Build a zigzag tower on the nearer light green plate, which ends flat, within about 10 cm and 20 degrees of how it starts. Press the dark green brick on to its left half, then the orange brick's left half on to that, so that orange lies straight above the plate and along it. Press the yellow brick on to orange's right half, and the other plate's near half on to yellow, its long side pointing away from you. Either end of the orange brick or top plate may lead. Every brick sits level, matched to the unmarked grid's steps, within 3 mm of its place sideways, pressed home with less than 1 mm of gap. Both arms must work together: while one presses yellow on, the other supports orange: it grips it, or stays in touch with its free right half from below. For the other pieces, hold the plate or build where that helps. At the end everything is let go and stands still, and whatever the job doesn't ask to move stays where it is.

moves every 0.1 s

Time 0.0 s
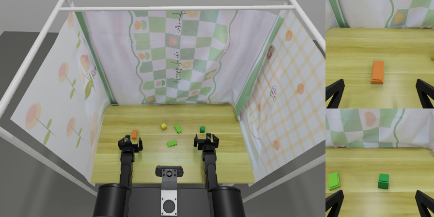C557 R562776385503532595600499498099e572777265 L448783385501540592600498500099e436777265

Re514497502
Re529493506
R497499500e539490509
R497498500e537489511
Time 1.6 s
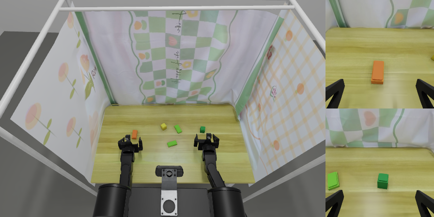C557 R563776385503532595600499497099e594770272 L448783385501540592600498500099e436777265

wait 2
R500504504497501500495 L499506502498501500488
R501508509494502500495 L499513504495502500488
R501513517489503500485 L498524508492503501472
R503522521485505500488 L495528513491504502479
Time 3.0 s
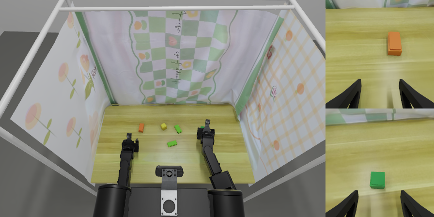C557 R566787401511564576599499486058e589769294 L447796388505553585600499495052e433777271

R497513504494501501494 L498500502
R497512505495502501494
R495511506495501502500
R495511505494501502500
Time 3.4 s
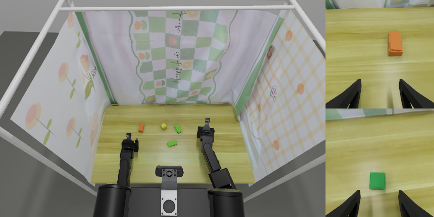C557 R567790403512569572599499485052e588768297 L447796389505553585600499495052e433777271

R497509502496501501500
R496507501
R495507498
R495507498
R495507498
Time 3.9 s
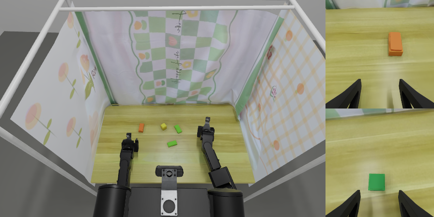C557 R567790403512570571599499484052e588768298 L447796389505553585600499494052e432777271

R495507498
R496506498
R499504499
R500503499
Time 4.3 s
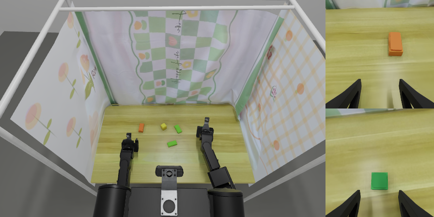C557 R566791403511570570599500484052e587768299 L447796389505553585600499494052e432777271

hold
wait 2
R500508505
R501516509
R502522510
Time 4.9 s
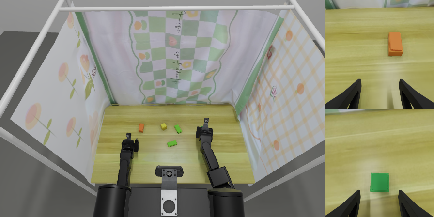C557 R566796405512570570599499485052e586768299 L447796389505553585600499494052e432777271

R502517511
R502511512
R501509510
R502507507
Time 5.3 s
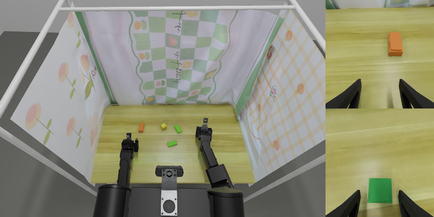C557 R566801408512571570599499485052e585768301 L447796389505553585600499494052e432777271

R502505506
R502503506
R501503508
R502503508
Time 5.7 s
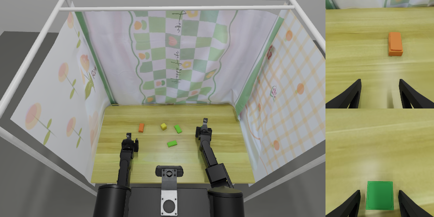C557 R566804409512571570599499485052e584768303 L447796389505553585600499494052e432777271

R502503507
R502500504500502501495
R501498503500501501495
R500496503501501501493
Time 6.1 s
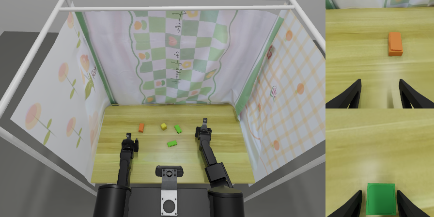C557 R566805410512571569599499484047e583768303 L447796389505553585600499494052e432777271

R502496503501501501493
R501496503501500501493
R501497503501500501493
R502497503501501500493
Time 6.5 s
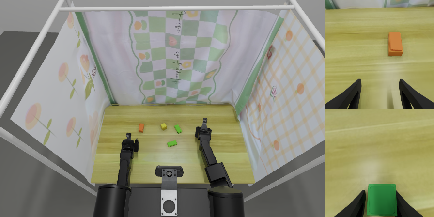C557 R566805410512571570599499484036e583768304 L447796389505553585600499494052e432777271

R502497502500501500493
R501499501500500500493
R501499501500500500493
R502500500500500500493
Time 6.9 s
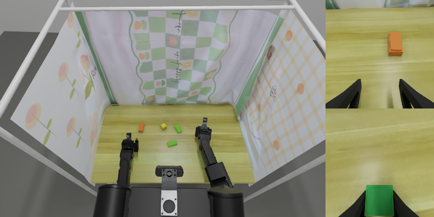C557 R566804411512571570599499484031e583768304 L447796389505553585600499494052e432777271

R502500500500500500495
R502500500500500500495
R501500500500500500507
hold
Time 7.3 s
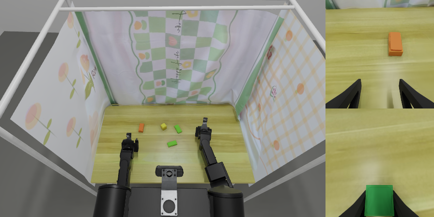C557 R566804411512571570599499484031e583768304 L447796389505553585600499494052e432777272

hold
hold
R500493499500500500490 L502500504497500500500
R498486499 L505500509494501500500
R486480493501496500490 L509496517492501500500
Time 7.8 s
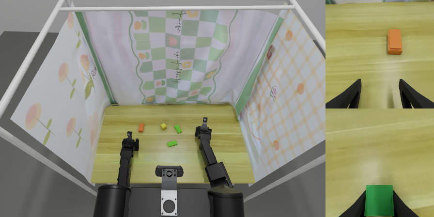C557 R565803410511572568599500484031e583768304 L448797391506559580600499493052e433777275

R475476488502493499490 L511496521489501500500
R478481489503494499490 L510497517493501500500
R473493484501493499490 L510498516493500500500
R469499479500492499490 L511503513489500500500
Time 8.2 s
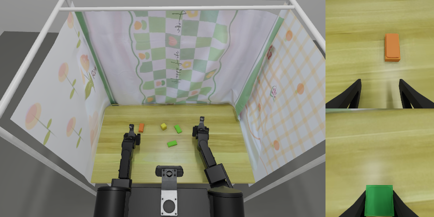C557 R558796407506571570600500491031e583768302 L450796397506570571600500492052e433776287

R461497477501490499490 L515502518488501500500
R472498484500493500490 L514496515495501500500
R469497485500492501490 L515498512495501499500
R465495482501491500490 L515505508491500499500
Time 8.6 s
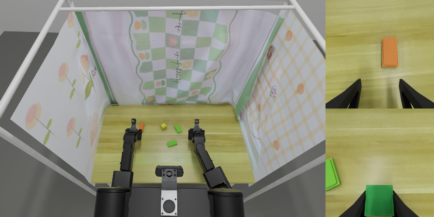C557 R549795402501571571600499500031e582770300 L452795402505578562600500491052e434774296

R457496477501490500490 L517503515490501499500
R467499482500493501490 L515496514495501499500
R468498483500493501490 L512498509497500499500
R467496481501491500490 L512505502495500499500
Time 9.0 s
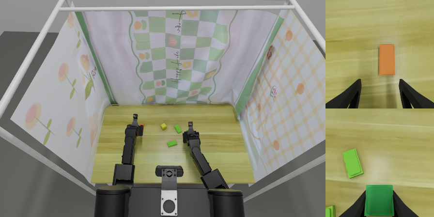C557 R539795397495571571600499508031e580771298 L454794406505583556600500491052e435772304

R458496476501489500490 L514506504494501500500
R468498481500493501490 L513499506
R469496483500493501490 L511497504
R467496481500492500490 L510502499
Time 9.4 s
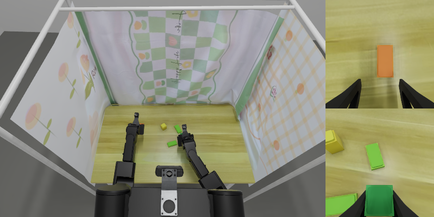C557 R529794392489571570598499517031e578772296 L455794408505585553600501490052e436771307

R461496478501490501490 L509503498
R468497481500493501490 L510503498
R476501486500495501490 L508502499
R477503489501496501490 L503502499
